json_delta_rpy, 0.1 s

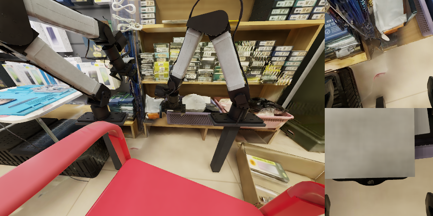R 191 -43 295, 41 -8 -91, -14 -99 2, 97. L 209 227 510, 46 -16 -87, -33 -94 0, 97. Camera -393 12 669, 87 3 -50, 3 -100 -1

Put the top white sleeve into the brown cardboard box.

{"right": {"position": {"x": 0.7, "y": -0.1, "z": 0.2}, "grip": 1.00}, "left": {"grip": 1.00}}
